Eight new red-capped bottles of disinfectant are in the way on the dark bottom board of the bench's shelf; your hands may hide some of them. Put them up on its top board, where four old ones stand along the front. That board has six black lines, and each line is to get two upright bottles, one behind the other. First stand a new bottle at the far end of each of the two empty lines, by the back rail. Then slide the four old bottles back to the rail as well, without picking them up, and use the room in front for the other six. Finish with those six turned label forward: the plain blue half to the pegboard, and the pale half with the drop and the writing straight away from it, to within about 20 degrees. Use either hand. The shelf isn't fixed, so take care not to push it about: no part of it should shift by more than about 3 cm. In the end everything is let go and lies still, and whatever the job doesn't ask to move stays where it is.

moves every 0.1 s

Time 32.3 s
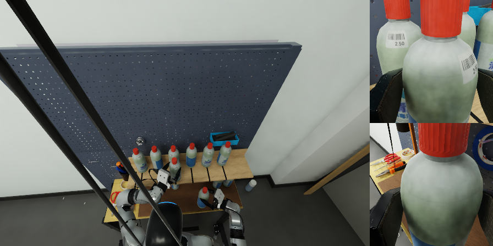C546 R527717320416520550552509585058e559709252 L489671339548499588588500452059e427691302

R528410503505499502490 L502504499499520502490
R527415504505505503490 L503503498500526501490
R528420505504509504490 L503503498500527501490e485512485
R525429504505512504490 L502503499500518501518e495509493
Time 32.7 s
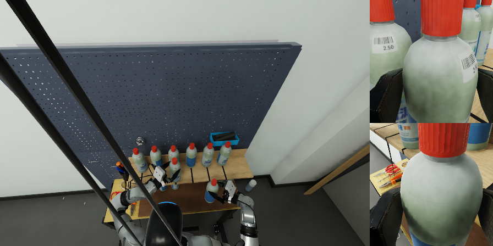C546 R536693321418520554556510582058e564695255 L489671338570499571571500430059e421693297

R524436504506514504490 L502503499499509502518
R524442505508517505490 L502503499499503502515
R525444507509519505490 L499495501
R526448511511524505490 L498495498506495495500
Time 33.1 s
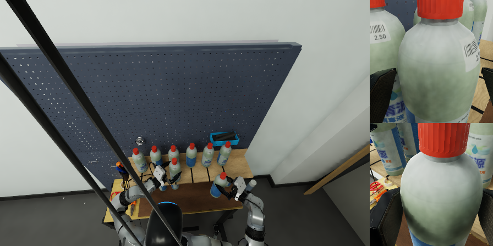C546 R545678324431516571572510568058e565689256 L489674338573503568568500427075e421696296

R527450515512528504490 L496495497510489492500
R526458523513531503490 L493500490518480488507
R525465529513533501490e500502514 L490503484524475486506
R521477534510532498490e499502517 L491511479524474489500
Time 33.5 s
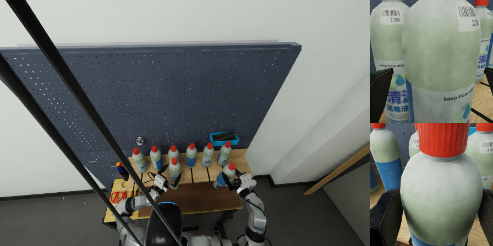C546 R554668333463507593593505537058e565689259 L487678336554482582584501445081e424708293

R520490538506532498490 L492515477523475492500
R517501536501529498490 L496532472517478497500
R514500531502524498490 L499545467513481500500
R509495520503518499490 L500554462508488501500
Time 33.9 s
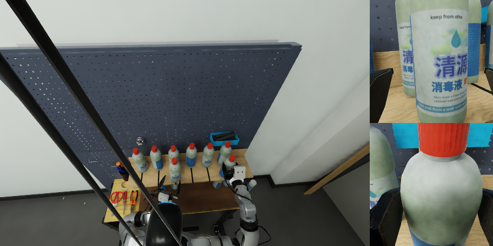C546 R560673345494512599600502505058e565689264 L484693328529468590596505472081e429722283

R508492513504513499490 L500560461505493500500
R506489506504508499490 L499563475497498497500
R505488502504504500490 L499564489492500494500
R505488499504503500490 L498567511483497493500e512511484
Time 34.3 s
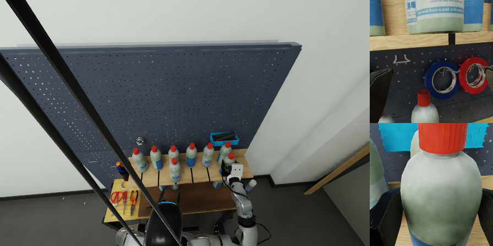C546 R560673348501511599600501499058e564688266 L483717323521472594598503479081e429726273

R505488498504502500490 L498571524478494493500e521513490
R505487498504502500490 L498571535473487495500
R505487499504502500490 L500568538472482499500
R505488499504502500490 L503557532474481502500
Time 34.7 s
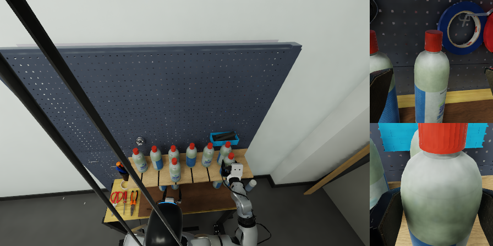C546 R560673348502512599600501498058e564688266 L483740335504502600600496496081e440731272

R504489499504502500490 L503548525477482504500
R502489499504501500490 L502534515483486503500
R501491499503500500490 L503523510488490502500
R500494500 L503511504494496501500
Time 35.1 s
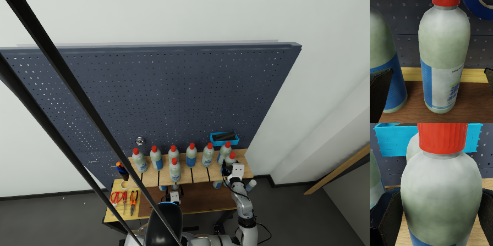C546 R561671348504509599600501496058e564688266 L483752341486521597599502514081e450732276

R500496500e499503504 L504503500
R499498500e499503504 L505499498
L506497498
R500504500 L507497498
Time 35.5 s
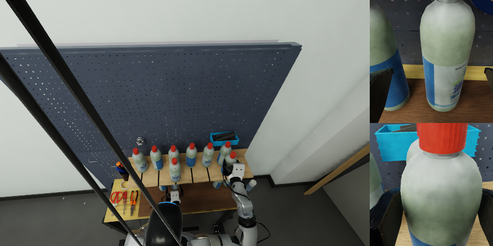C546 R562670348504508600600501496058e564688266 L482753342484522596599503515081e451731276

L507497498
L507497498
L505497499
L503498499
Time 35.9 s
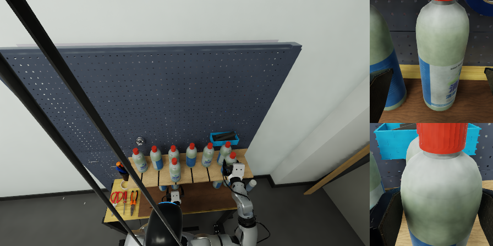C546 R561671348504509600600501496058e564688266 L484752341486522597599502514081e451732276

L502499500
hold
hold
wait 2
R501500500500504500490 L499500510
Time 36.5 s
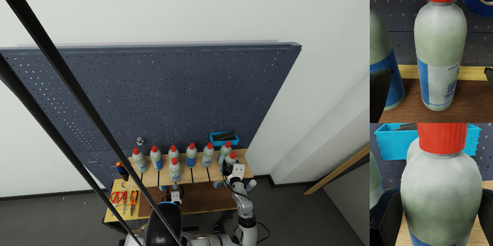C546 R562670348504508600600501496058e564688267 L484752342486522597599501514081e452731277

R501501499500507500490 L498500520
R500502499500513500490 L494501531500498500500
R497504498499517500490 L492502536
R498504498500521500490 L491503530
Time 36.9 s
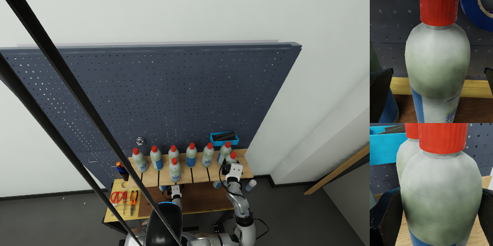C546 R562670347521507597598501478058e564689269 L484751352485521597599501515081e455729282

R499507498499522500490e495504519 L491504522
R500509499498521500490e494505522 L494503511499499500460
R500510499497520500490 L497501506500500500460
R502512499496518498490 L498500502500500500460
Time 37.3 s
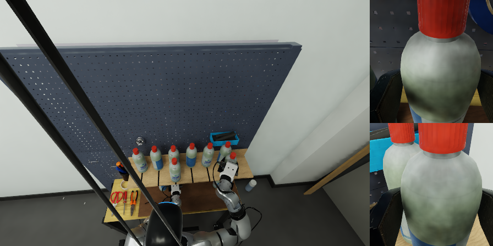C546 R563670346545507589589502455058e562689276 L483752356486522597599501515059e456727284

R501511499497514499490 L498500502500499501460
R500509500497510498490 L497500502500499501460
R500506500498508498490 L497500502500499501460
R500504500498505498490 L501497496500503500490
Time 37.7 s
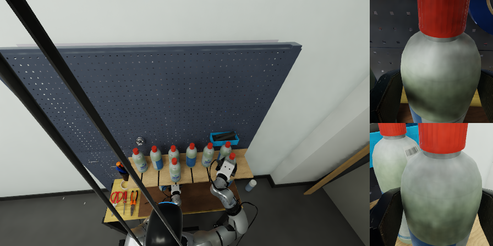C546 R562672346555508583583502444058e561690279 L483752356486522597599501514059e455728284

R500504500498503498490 L504495491500506500490
R500503500499501498520 L513489480500513500490
R500502500499500498520 L521482473501519499490
R500502500499500498516 L531472460501528499490
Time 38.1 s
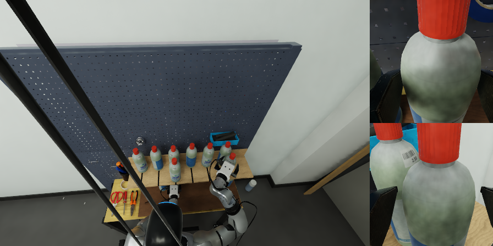C546 R563671346557507582582503442075e560690279 L484752349500525597600505499059e446729281

R499506500497500497500 L539463452501534497490
R498506502497490497500 L543451444501540496490
R498506503498480498500 L542446439500543497490e463487497
R498501502499471499500 L536438442499544497490e466480507
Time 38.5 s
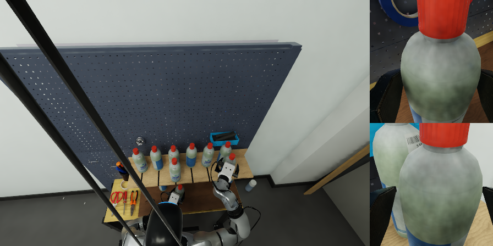C546 R562675347544510589590499456076e562690275 L495739329544529585588506452059e432725280

R496493501502466501500e506510478 L529432448499543496490
R497491500503466501500e503509485 L517423463499539495490
R499493499502467501500 L510419471498537494490
R500497499500469500500 L500416477498534493490
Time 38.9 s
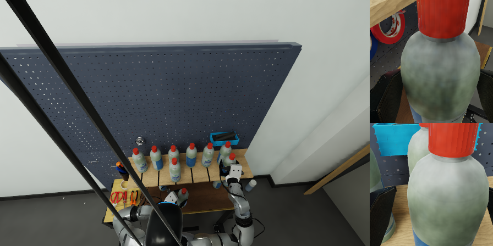C546 R560673348503508600600501497076e564692268 L500715317578531554556503417059e421710288

R500499499500469500500 L492414481498533492490
R500499498500468500500 L485417486498528491490
R500501498500466500500 L482419491498524489490
R500505499498469500500 L479429496498517489490
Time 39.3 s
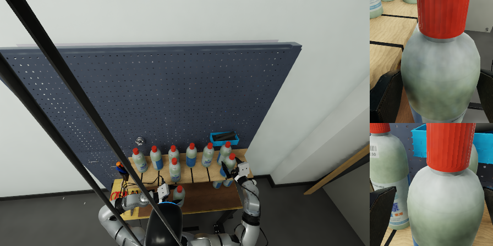C546 R559670347463505593593501537076e564687268 L494692311593529522524498403059e413691288

R501507499498473500500 L477436501499511489490
R503512499496484500460 L475443506500504490490
R504515499495494499460 L474446508501501491490
R502513499496499499460 L472450513502496492490e498488496
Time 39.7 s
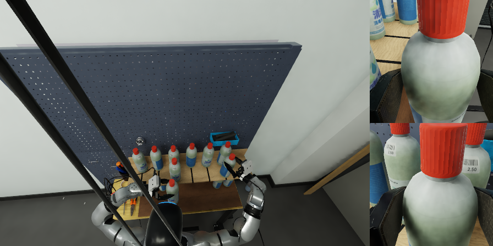C546 R559669347446504584584500554057e563683273 L486677313596525515517494402059e410683285

R501510500496500500460 L470453517502493492490e499490497
R501510500496500501460 L468460524503488493490
R502510500496500501460 L465466529504483495490
R503509501496510501490 L465477536506478497490
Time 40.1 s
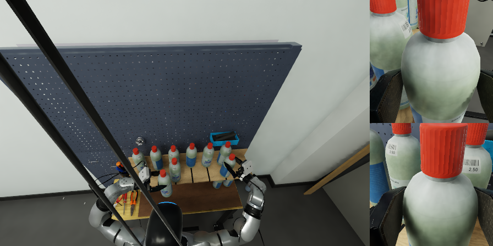C546 R559669347446504584584499554057e563683272 L477668320593524528530493405059e410681283

R504509502496519501490 L466484539506476499490
R503508502497528501490 L471492536506477499490e499504499
R502506502497533502490 L473497534506479500490e499507500
R502506500497535502490 L479497524506484499490
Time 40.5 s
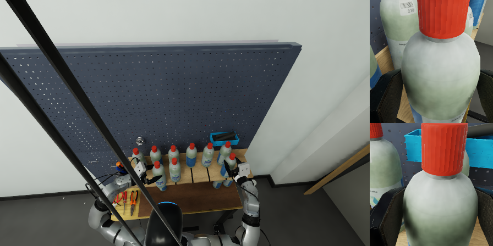C546 R561669348478503597598500522057e564688266 L468672332582527550552496415059e409681282

R503509499496534501490 L484492517507488499490
R504509498496532501490 L491487509507493497490
R504510498496532501490e494511520 L494486505506495498490
R504510498496534501490e492508526 L495486504505496498490e501503504
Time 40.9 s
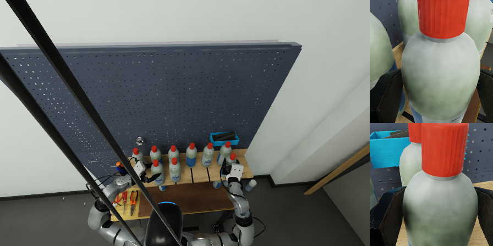C546 R563669348520504598598502480057e563692270 L467673335579527555557498418059e409682282

R502511498496534500490 L495486503504498497490e502504505
R501511498495531500490 L495486502504498497490
R502511499496529501490 L494486503505497497490
R500510500497518501490 L497487502504498497490
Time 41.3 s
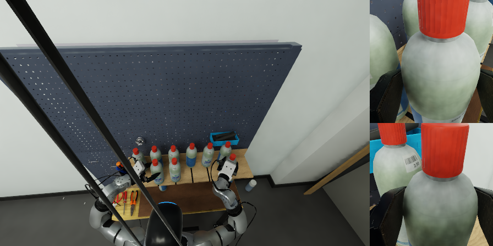C546 R564670346555505584584500445057e560691280 L466671335578525557559499419059e409683282

R499510501497508501490 L499491501503500497490
R499509501497501501490 L499495501
R498509502497499501490 L500497500
R498509502497499501490
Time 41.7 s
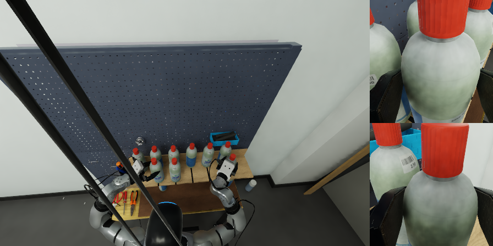C546 R564670346558505581581500442057e559691281 L465669335579522558559499419059e409683283

R498509502497499501490
R498509502497499501490
R498509502497499501490
R498509502497499501521 L498504501
R498509502497499501521 L495508501
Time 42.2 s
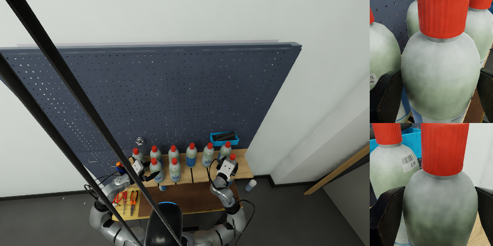C546 R563671346557507582582499442066e559691281 L465670336579523557559499419059e409684282

R498508502498499501517 L495509502
R501497499 L498507500
R497496492 L501502499
R492497485502499500500 L501501499
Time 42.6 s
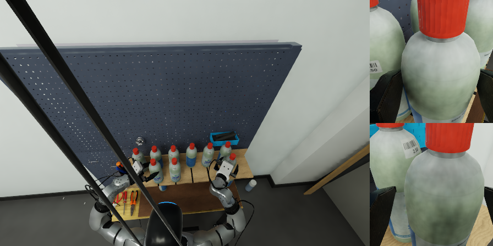C546 R562673346557508582582499443076e560693280 L464673336579522558559499420059e409686281

R489507480503493499506 L501500499501500501518
R489515479505487498506 L501500499500500501518e502504505
R493523480509481498500 L501501499500500501515e502505505
R497524482512479498500 L500512500496500503500
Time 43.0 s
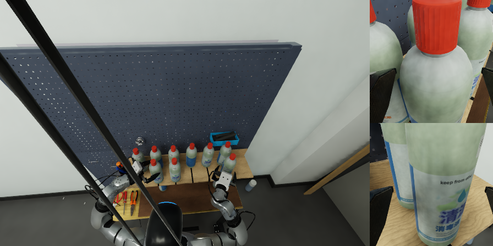C546 R559686339542509590591500458081e560703268 L464670336580519557558500419075e409687282

R502533474508486498500 L492510495497499502500
R503537466504494497500 L486508488
R500545467499502498500 L482513478502504499506
R499547472496506500500 L481518470505508497506
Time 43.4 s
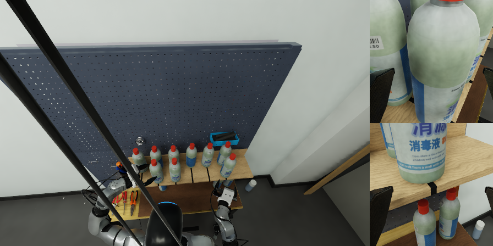C546 R561704328538510592592502461081e552718249 L459677332581522555557495418079e408692276

R496552490495508501500e474518478 L483531463509511494500
R495558504495508502500 L486540457512512492500
R492563522495512502500 L489550453511510494500
R489568532494515503500 L492553452509508496500
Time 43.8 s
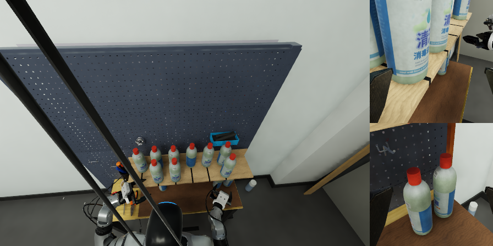C546 R560725330550517585585505448081e541725248 L453694317589506545545494411081e413713260

R485567538493516502500 L495555464507505498500
R485567536492516501500 L496556477506504498500
R485557531493514500500 L497561499503500499500
R486547525493512499500 L497567514501496498500
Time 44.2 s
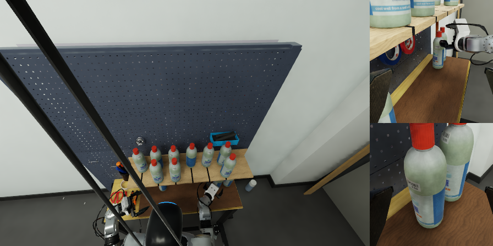C546 R557746343566526571573503431081e530731265 L450714312589499545545499411081e424724249

R489532517495508499500 L500569532500489499500
R491522512497505499500 L503569542499484499500e522517520
R494510506 L507564547498477500500e524514520
R495502504 L509560547497473501500
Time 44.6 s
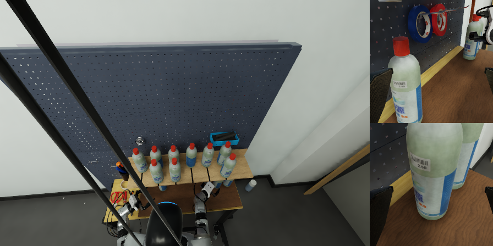C546 R555755347571529564567499426081e525731272 L450736327576498565565499424081e433730256

R495496503 L511548540498475501500
R494495504 L510540534498478502500
R494494504 L509528523499485501500
R493494504 L509519516499490501500
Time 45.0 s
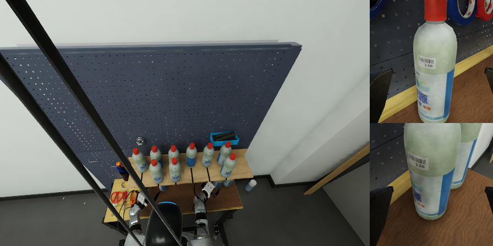C546 R555755346571529564567499426081e525730273 L451750338556501583583500444081e441733262

R494495504 L508509508499495500500
R496496503 L508503503
R497498502 L508499501
R498498501 L508499501
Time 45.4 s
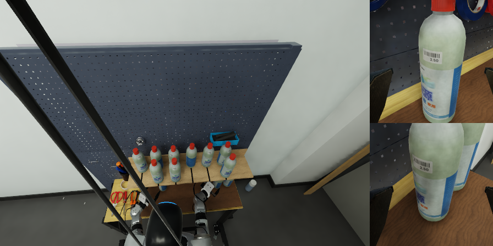C546 R555754347571528565568500426081e525730273 L451751340552502585585501448081e442733263

L508498501
L508498501
L507498501
L505499500
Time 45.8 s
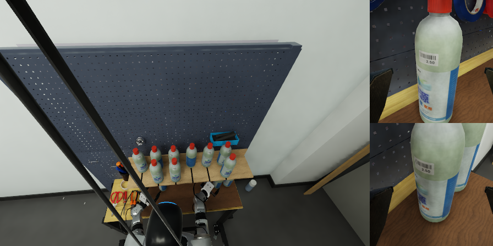C546 R554754347571528565568500426081e525730273 L452751340553501585585500447081e443733263

L503499500
hold
hold
hold
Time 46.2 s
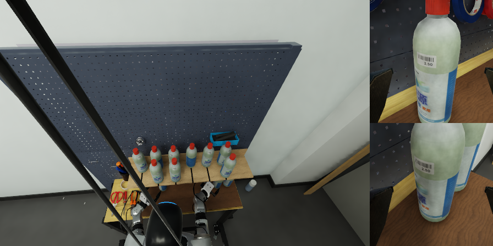C546 R554754347571528565568500426081e525730273 L453751340553501584584499447081e443733264

hold
R504501505500498500500 L504500509
R509500509500496500500 L509500519
R516501518499494500500 L515502528
R523502523499494500500 L518504531
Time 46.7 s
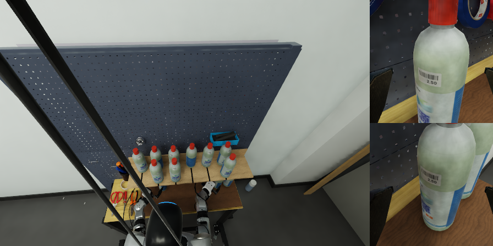C546 R557753352567527570572499431081e527729275 L456750348553500585585500447081e444733269

R525503523499496501500 L516505525
R524504518 L512505518
R519504512 L506504508499500500460
R515504508 L503502503500501500460
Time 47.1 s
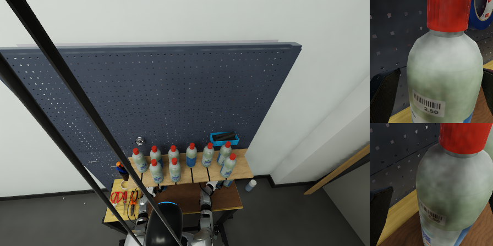C546 R563754359564528572575499434081e530725283 L460751353553501585585499447063e445731276

R511503504500501501460 L501500501500500500460
R508501501500501500460 L501500501500500500460
R504499500501500500460 L500500502500500500460
R502499501500500501460 L500500501500500500460
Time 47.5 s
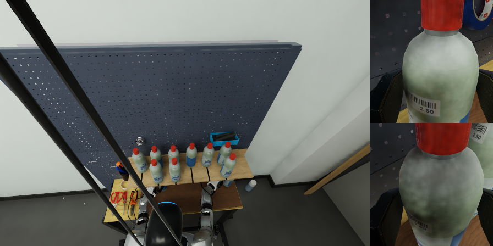C546 R565754359565528571574499433058e530724284 L461751353554500584584499446057e445731276

R502499501500500501460 L500497495500503500490
R502499501500500501460 L500494488500505500490
R500497498501495501490 L500486473501510500490
R497494496502489500490 L500478462502514499490
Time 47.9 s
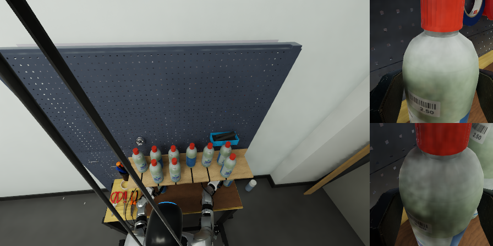C546 R565754359561529573577500436058e532725281 L460751347559504581581498441057e444732270

R490488490502478500490 L502464448503520499490
R484483486503469500490 L503450440505523499490
R474475478503459501490 L503435439507524499490
R467468474504452502490 L504428440507524498490
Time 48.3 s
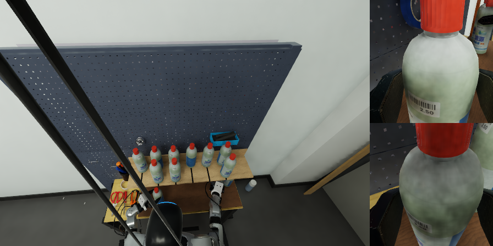C546 R561754350529533590595499470058e542726266 L459739325578506562562497422057e436731254

R460460469505448504490 L500420451505522498490
R459453466507448505490 L497415461504520497490
R459450462507449505490 L494409474502516497490
R462448459508451504490 L492409480500514496490e453468519
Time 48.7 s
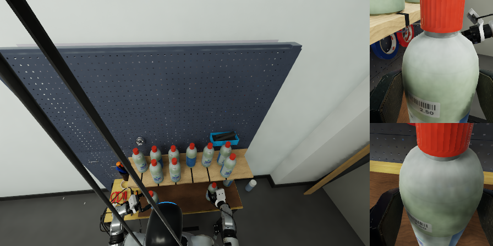C546 R543743333459535585591507541058e555714252 L457707312591506540540498408057e421721253

R461441461509451504490 L490412486499509496490
R461438462508450504490 L488416490498504495490
R459430468507451504490 L487426494498498495490
R458425472505452505490 L485435498498495495490
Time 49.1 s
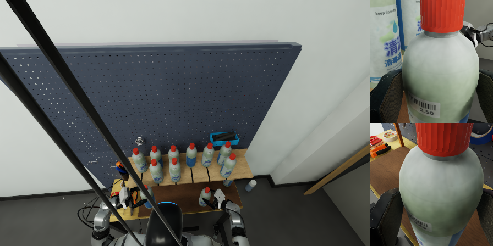C546 R529726322419530551555508583058e561704254 L455686310592508537538494408057e410709261

R459419481503460506490 L483442503500491494490
R461417486500466506490 L482444507502488494490
R465421492496477506490 L481449515504484494490
R470424496494484506490 L479453522505480495490
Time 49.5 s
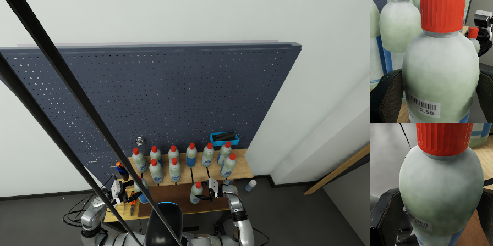C546 R514698318405527514517508598058e564692267 L450671315585508552552492415057e406698264

R478435499493494506490 L477465531508476497490
R485441502493500506490 L475475538510474498490
R491449506493507505490 L478487538510475499490
R492448509496510505490 L480494535510476500490
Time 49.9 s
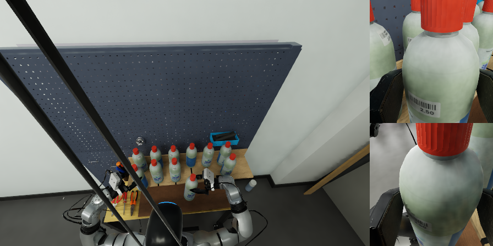C546 R507679319404526510514515598058e562683276 L443669328566507575575496434057e405694266

R496453516499516504490 L485497525508482501490
R498456524501522504490 L488495517508487500490
R503471535504528501490 L492489509507492499490e501505505
R506481543508530499490 L493485504507495498490e501504505
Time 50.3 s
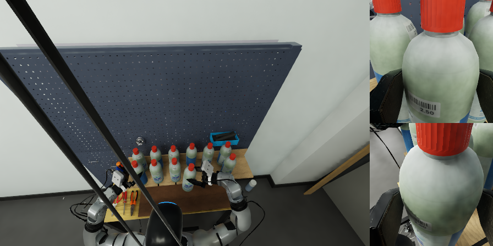C546 R506669328411529535540512591058e559677281 L441672334556506583583498444057e405696266

R509494543508529498490 L494486501506497498490
R509499539509526498490 L494486500505498498490
R506499526507518499490 L494485500506498498490
R504494518507513501490 L495485499506498499490
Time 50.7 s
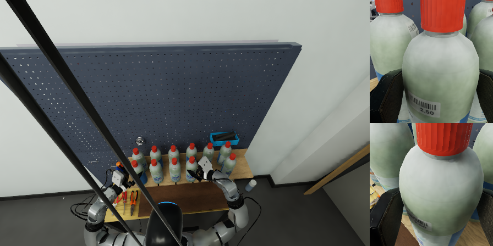C546 R509674340427534559564504577058e558678283 L441671334555506583583498445057e406697267

R503488510507507503490 L497486499506499499490
R502485505506503504490 L498489499504499499490
R502483503506501505490 L499494499
R502483502505501505490 L499497500
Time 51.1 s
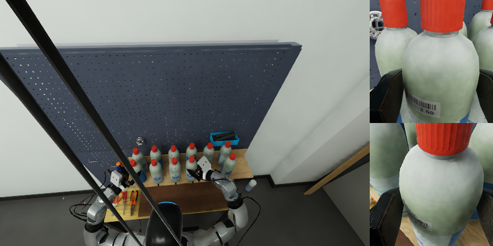C546 R509675341429534562566502575058e558679283 L440668334554502584584501446057e406696267

R502482502505501505490
R502483502505501505490
R502484502505501504490
R501488502504501503490
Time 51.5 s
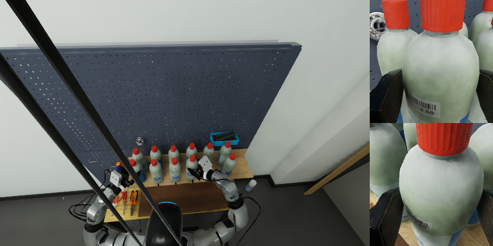C546 R509672341428530563567502575058e558679283 L440668334554502584584500446057e406696267

R501494501
R500497500
hold
hold
